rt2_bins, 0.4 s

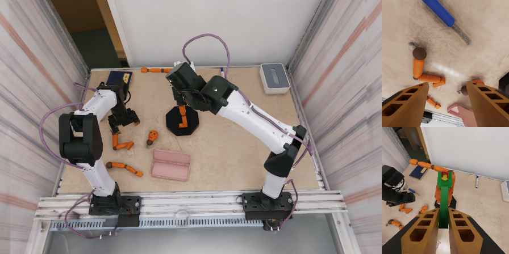R 320 16 344, 74 21 -64, 27 -96 0, 14. L 325 281 78, -2 0 -100, 50 -87 -1, 65. Camera -171 4 939, 50 -1 -87, -2 -100 0

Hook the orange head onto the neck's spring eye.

0 128 128 128 128 128 128 255 120 105 126 130 127 77 76
